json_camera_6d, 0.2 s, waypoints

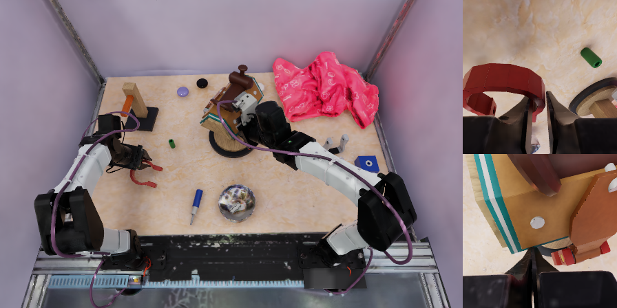R 27 -68 910, -59 -31 75, 71 -63 30, 0. L -287 27 983, 9 16 98, 22 -96 14, 13. Camera 951, -3 -49 -87
{"right": {"position": [0.027, -0.068, 0.910], "rotation": [-0.378, -0.711, -0.592, 0.713, -0.632, 0.303], "gripper": 0.000}, "left": {"position": [-0.287, 0.027, 0.983], "rotation": [-0.970, -0.206, 0.125, 0.223, -0.964, 0.141], "gripper": 0.013}}

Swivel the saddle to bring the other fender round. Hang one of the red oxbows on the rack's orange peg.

{"right": {"position": [-0.010, -0.075, 0.915], "rotation": [-0.240, -0.781, -0.577, 0.876, -0.431, 0.218], "gripper": 0.000}, "left": {"position": [-0.307, -0.024, 0.980], "rotation": [-0.869, -0.495, -0.024, 0.493, -0.858, -0.143], "gripper": 0.000}}
